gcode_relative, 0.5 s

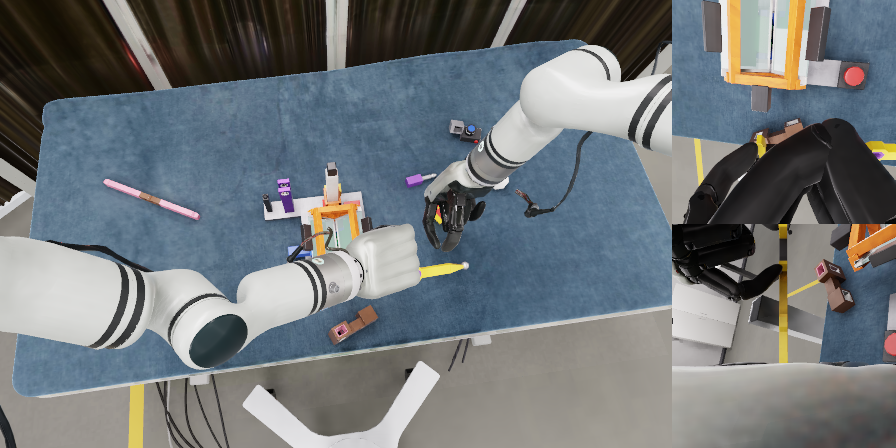R 322 -177 136, -78 51 -37, 51 17 -84, 19, tips -17 98 106, -35 116 133, -30 86 77, -42 86 60, -61 81 54. L 295 -61 154, 1 16 -99, 6 -99 -16, 40, tips 11 90 117, 34 124 142, 31 83 84, 45 84 67, 61 81 58. Camera 147 10 760, 35 -5 -93, -14 -99 0

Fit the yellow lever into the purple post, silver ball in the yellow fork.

T1 G91 G1 X-16.6 Y9.8 Z-9.7 A0.0 B-0.1 C-0.6 S18.9
T2 G91 G1 X0.0 Y0.0 Z0.0 A0.0 B0.0 C0.0 S0.0
